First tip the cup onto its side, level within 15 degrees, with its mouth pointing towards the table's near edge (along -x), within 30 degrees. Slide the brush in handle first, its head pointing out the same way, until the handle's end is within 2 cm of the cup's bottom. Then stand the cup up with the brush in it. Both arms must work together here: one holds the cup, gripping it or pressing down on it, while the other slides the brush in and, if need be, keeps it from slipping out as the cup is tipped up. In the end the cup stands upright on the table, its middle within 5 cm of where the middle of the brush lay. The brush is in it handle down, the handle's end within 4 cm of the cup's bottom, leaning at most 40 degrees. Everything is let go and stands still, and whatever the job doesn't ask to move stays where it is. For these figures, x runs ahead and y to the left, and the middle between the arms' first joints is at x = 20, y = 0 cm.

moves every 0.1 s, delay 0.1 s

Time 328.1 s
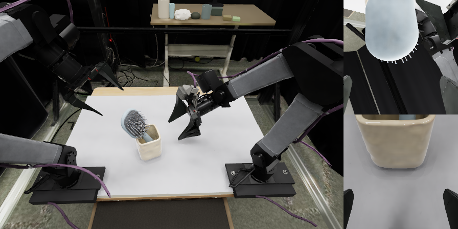C546 R505620350412531464463500593086 L461581344557582502556460573087

hold
hold
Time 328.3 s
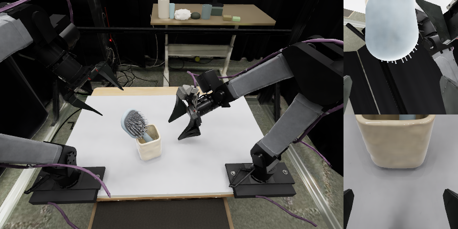C546 R505620350412531464463501593086 L461581344557582502556460573087

done
